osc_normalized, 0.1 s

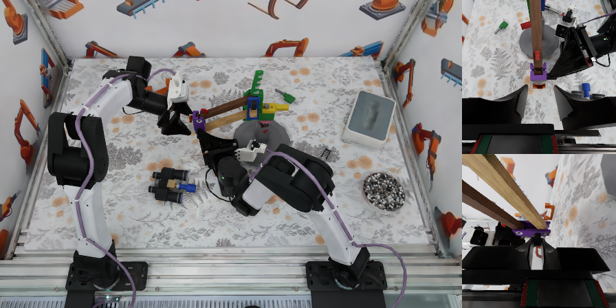R 375 69 95, 97 24 -1, 0 -5 -100, 16. L 407 110 119, 0 -88 -47, -100 2 -2, 59. Camera -177 -3 948, 50 -1 -87, 0 -100 1

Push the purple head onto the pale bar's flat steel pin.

[0.000, 0.000, 0.000, 0.000, 0.000, 0.000, 1.00, 0.000, -0.006, 0.000, 0.000, 0.000, 0.000, -0.30]
